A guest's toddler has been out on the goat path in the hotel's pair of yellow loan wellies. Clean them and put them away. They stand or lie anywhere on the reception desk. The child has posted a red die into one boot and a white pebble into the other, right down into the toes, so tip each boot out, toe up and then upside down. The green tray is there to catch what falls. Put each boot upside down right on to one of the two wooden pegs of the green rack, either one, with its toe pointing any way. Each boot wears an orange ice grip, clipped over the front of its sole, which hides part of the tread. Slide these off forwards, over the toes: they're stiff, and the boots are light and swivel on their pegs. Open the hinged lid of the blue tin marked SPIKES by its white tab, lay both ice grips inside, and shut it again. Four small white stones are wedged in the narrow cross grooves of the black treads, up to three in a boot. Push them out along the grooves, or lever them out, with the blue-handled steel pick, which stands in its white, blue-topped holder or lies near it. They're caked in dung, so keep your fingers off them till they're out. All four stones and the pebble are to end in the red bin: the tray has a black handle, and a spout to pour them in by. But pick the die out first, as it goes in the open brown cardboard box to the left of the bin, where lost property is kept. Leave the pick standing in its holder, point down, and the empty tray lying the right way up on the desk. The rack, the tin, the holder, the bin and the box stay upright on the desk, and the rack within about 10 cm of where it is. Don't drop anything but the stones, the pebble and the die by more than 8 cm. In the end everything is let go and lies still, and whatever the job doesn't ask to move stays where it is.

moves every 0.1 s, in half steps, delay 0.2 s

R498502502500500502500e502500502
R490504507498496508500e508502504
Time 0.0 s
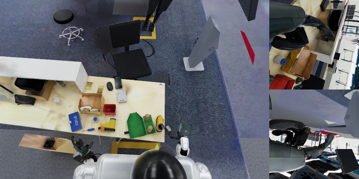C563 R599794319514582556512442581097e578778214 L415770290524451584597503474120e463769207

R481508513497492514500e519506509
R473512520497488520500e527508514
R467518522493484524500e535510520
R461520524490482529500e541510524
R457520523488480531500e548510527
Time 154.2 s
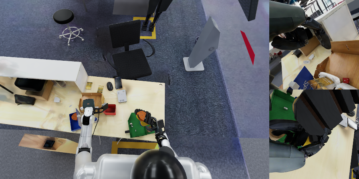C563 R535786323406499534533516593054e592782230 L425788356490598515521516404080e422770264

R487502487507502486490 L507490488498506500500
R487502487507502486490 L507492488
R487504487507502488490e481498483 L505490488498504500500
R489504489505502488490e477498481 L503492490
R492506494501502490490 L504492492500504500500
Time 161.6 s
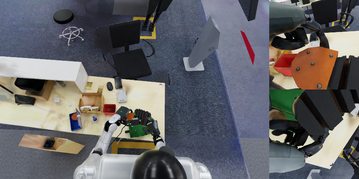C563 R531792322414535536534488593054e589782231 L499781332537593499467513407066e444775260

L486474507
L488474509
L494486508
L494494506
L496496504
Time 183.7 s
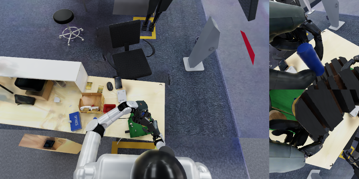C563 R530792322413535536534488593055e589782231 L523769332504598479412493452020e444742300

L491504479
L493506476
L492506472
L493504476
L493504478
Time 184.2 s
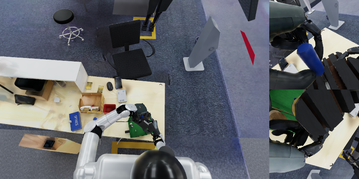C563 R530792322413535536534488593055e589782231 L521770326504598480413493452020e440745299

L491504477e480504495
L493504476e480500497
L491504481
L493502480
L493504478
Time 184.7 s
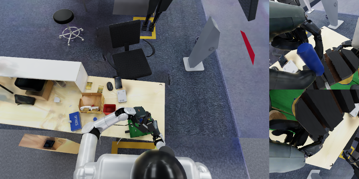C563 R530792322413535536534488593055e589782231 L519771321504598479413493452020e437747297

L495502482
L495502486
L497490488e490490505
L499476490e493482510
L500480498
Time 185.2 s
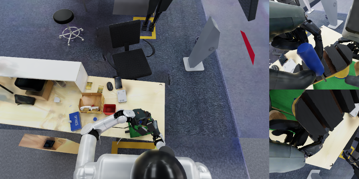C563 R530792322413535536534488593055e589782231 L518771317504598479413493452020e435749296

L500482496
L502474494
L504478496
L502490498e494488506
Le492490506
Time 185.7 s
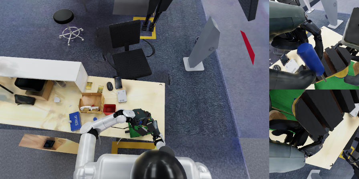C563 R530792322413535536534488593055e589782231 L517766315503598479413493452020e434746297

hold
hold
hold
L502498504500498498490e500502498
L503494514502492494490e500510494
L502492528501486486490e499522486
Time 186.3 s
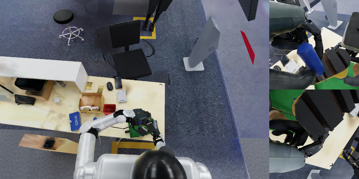C563 R530792322413535536534488593055e589782231 L518765315504598479413493452020e434745298

L500490540501478480490e499532478
L491490553499470478490e498538472
L478494565499464476490e498544464
L462500576498458474490e497550456
L443512582497450476490e497554448
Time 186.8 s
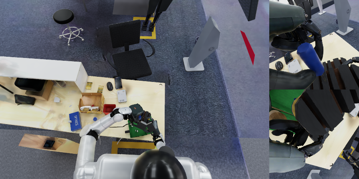C563 R530792322413535536534488593055e589782231 L516762326522596484424507436020e433752293

L419528583497446478490e497554442
L393546580495442482490e494554436
L370564570491438488490e494550430
L351580555492436492490e494546426
L336594534490438499490e494542424
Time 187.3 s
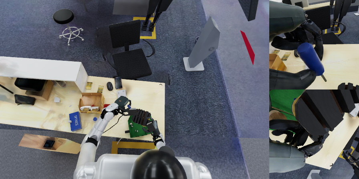C563 R530792322413535536534488593055e589782231 L495768348544590500465517408020e432764279

L326602508486440503490e494536424
L325604486486444507490e494530424
L332602466487448511490e494524428
L345592451485454513490e496518434
L364578444485462513490e497514444
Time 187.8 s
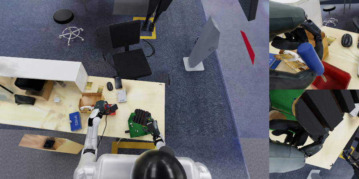C563 R530792322413535536534488593055e589782231 L450791354536592516519510402020e430774261

L391562446489470511490e497510454
L419546455492478508490e498506464
L454528471494486504490e499504478
L485512489e500502492
hold
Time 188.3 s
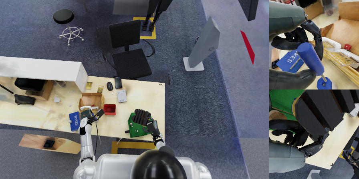C563 R530792322413535536534488593055e589782231 L421807342521597515545504411020e429777249

hold
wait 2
L502506500
L502514500502502500490
L502518500
L500518498
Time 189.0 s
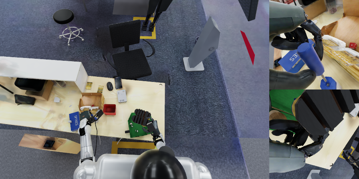C563 R530792322413535536534488593055e589782231 L420809341521597515547504412020e429777248

L500518498
L500518498
L500518498
L500516500
L500514500
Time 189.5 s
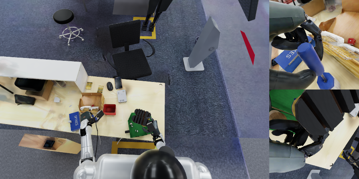C563 R530792322413535536534488593055e589782231 L420813341521596515546504412020e429777247

L500512500
L500510500
L500510500
L500510502
L500508502
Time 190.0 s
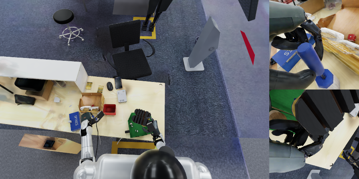C563 R530792322413535536534488593055e589782231 L420817341521597515546504412020e429777247

L500504502
L500504502
L500506502
L500506502
L500506502
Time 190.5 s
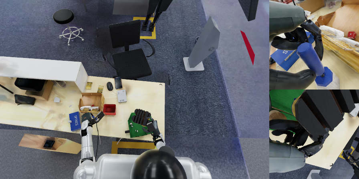C563 R530792322413535536534488593055e589782231 L420819341521597515546504412020e429777247

L502506502
L502506502
L502506502
L500506502
L500506502
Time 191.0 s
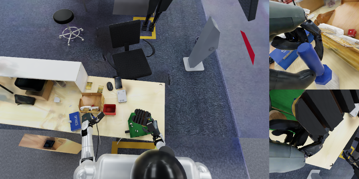C563 R530792322413535536534488593055e589782231 L420821341521597515547504412020e429777248

hold
hold
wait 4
L500498500500500498526
L500498500500500498526
L500498500502500500516
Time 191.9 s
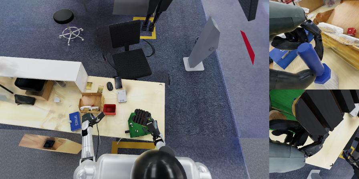C563 R530792322413535536534488593055e589782231 L420822341521597515546504411020e430777248

L500498500502500500506
hold
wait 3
L500484502e502500500
L500450504e504500500
L498426502500498500500e506502500
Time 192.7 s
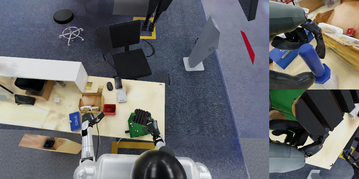C563 R530792322413535536534488593055e589782231 L420821341522596515546504411032e430777248

L498436500e504502500
L500470498e502500500
L502496498
hold
hold
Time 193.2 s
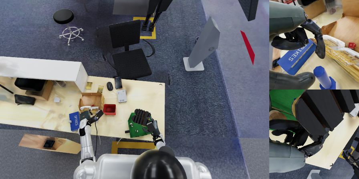C563 R530792322413535536534488593055e589782231 L420809341521596516546504412032e430777248

hold
R496474500496498504490e502500502
R490424495489494515490e502500504
R487410491491490519490e502500504
R494450494499494510490e502500502
R500488500
hold
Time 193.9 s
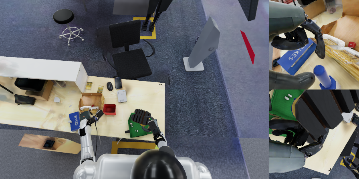C563 R529780321409529530530497595055e590782231 L420809341521596516547504412032e430777247

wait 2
R529512490495510490490e515498483
R580532467487530477490e539490452
R589536455485532477490e545488441
R544524469491514488490e526492464
R509510487
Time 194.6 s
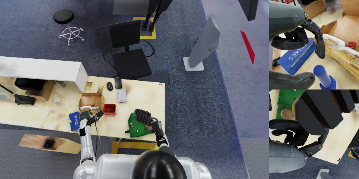C563 R539782318417539540543498590055e593781227 L420809341521596515547504412033e430777247

R500502496
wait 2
R500508498
R500512498498500500490
R500518498e471498478
R500516498496500502490e464496474
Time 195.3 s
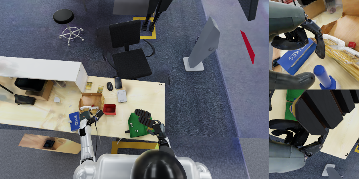C563 R542784315420543542546499589055e595780223 L420809341521596515547504412033e430777247

R494522494496500504490
R498526498
R500530500
R500530500e481498489
R500540500e479498489
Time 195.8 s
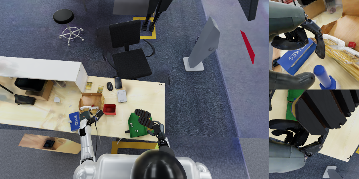C563 R542790315420542542546500589055e592780220 L420809341521596515547504412033e430777247

R496552496
R500536498
R500530500
R500534500
R500536500
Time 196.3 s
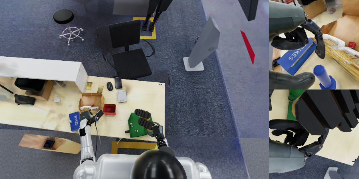C563 R542799315420543541546500589055e589780219 L420809341521596515547504412033e430777247

R500520502
R500516502
R500518502
R500518502
R500514502
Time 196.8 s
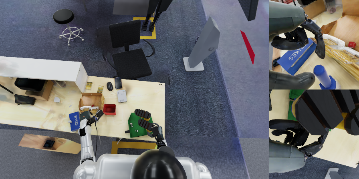C563 R542805315420543541546500589055e589780219 L420809341521596515547504412033e430777247

R500510502
R500510502
R500512502e488500499
R500512502e488500499
R496508498
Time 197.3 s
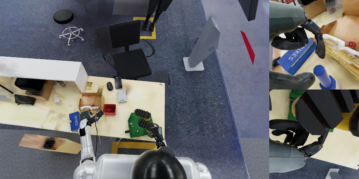C563 R542809315420543542546500589055e588780220 L420809341521596515547504412033e430777247

R498504498
hold
hold
hold
R500502500498500500521
R500502500498500500521
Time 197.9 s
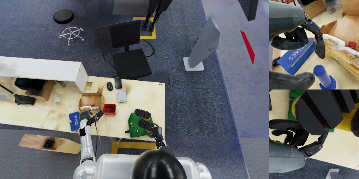C563 R542810315420543542546500589055e587780220 L420809341521596515547504412033e430777247

R500500500500500500516
R502500500500500500505
hold
hold
hold
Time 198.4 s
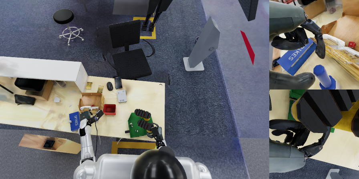C563 R542810315420543541546500589065e588780219 L420809341521596515547504412033e430777247

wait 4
R520490493e517496489
R555472475e554488469
R562468468e564484464
R535488478e537490480
R510500491
hold
hold
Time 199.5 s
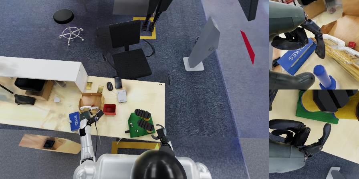C563 R551805311420543541546501589065e596778215 L420809341521596515547504412033e430777247

hold
L500498500500500500514
L500498500500500500514
L500498500500500500508
hold
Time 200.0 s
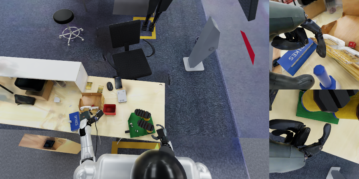C563 R551805310420543541546501589065e596778215 L420809341521596515547504412040e431777247

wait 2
L531490508510506503500e510502491
L593468517531518510500e529508474
L613462511535522510500e534508468
L564484500516512503500e519504481
L512498497
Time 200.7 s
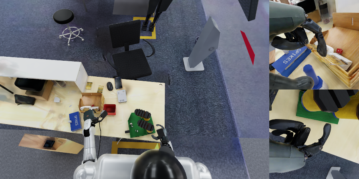C563 R551805310420543541546501589065e596778215 L431805343518594528540518410042e433778245

hold
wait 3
L510506497502504498500e500500498
L538522492503510490500e505502490
L573542480505518480500e513502479
L602556464506526472500e520502469
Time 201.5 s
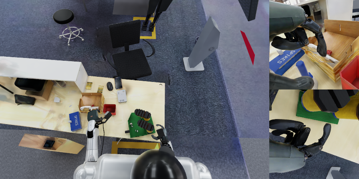C563 R551805310420543541546501589065e596778215 L438804343521592532535523409042e436778242

L617562447510528467500e524502463
L622562431512526465500e525500456
L621558415510524465500e527498454
L611548409510520467500e527496456
L597538408510516471500e526496458
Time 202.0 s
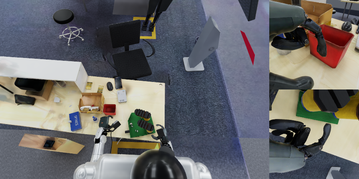C563 R551805310420543541546501589065e596778215 L465817331552579533521526406042e441779234

L577528415509512477500e522494465
L556520433507508484500e516496473
L534512458503504490500e511496485
L513506483e506498494
L504500498
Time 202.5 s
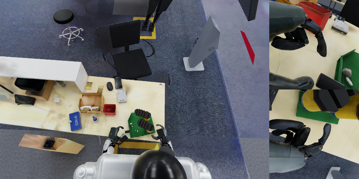C563 R551805310420543541546501589065e596778215 L485824311571563533516531406042e446778225

hold
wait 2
L508508504e507502510
L525522513e518504529
L539528520e527504543
L537518518e524502537
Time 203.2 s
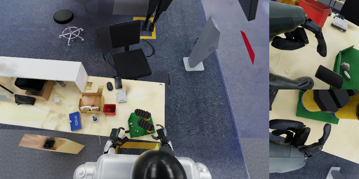C563 R551805310420543541546501589065e596778215 L487826310572562532516531406042e447778225

L519506509e511500517
L506500504
hold
hold
hold
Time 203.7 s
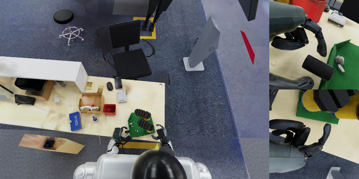C563 R551805310420543541546501589065e596778215 L492829313572562532516531406043e451778231

L502500502502500500460
L500500500500500500460
L500500500500500500482
L500500500500500500484
L500500500500500500484
L500500500500500500484
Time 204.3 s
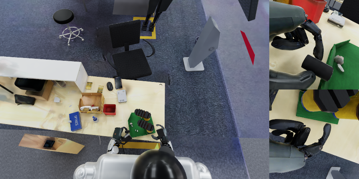C563 R551805310420543541546501589065e596778215 L493829313572562533516531406022e450778231

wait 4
L480496501502500502490e486500495
L432482504510498503490e449502487
L380462505518498505490e406498475
L362442498520502507490e378488471
L377428491520508505490e374478471
L411432483516512503490e393472478
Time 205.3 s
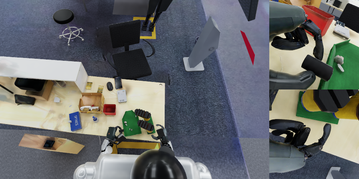C563 R551805310420543541546501589065e596778215 L476823314571559539516539410022e439778228

L449454487510510501490e431478488
L481482491504506500490e472490496
L498496496
hold
hold
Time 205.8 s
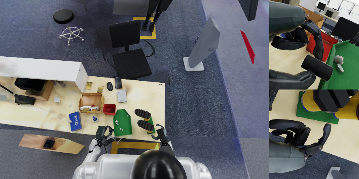C563 R551805310420543541546501589065e596778215 L460811312573556540510548413022e419773225

hold
L490496501e486496501
L464488502498498498490e454482507
L434482502494496498490e419464515
L414482499490496501490e397446522
L410488497486496503490e399436526
L418492497486496505490e417438525
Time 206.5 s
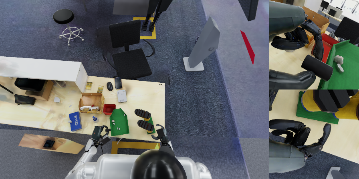C563 R551805310420543541546501589065e596778215 L451809312573555540514545412022e409768226

L444494499490496505490e449456517
L478496499e478482507
L496498500
L500498502
hold
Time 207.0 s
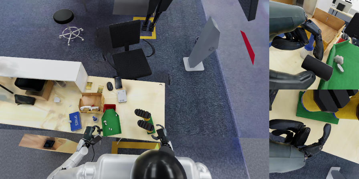C563 R551805310420543541546501589065e596778215 L437807311571560537517537409022e393757230

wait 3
L498488504494500498490
L496476506486500497490
L496472506484500497490
L496476504486500497490e491488488
L496476506484502497490e493490488
L496474508484500495490
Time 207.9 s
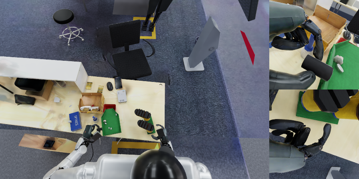C563 R551805310420543541546501589065e596778215 L436803313572562531517528405022e390754231

L496470508484500497490
L498476506486500499490
L496476508486500497490
L497476512482500497490
L497472516484500499490
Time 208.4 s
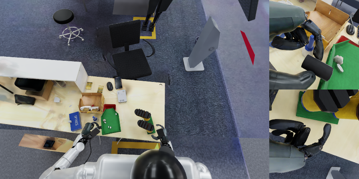C563 R551805310420543541546501589065e596778215 L436797315574563522518512402022e386749231

L497472514488500497490
L497474514486500497490
L495474516484500497490
L495472518486502497490
L497476516488502499490
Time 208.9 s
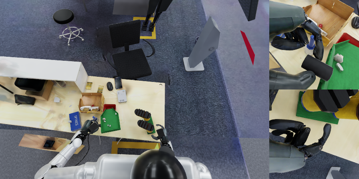C563 R551805310420543541546501589065e596778215 L435791318576564511519495402022e383744235

L497476518486500499490
L495476520484500497490
L495474524486500497490
L493476522488500499490
L495478522486500497490
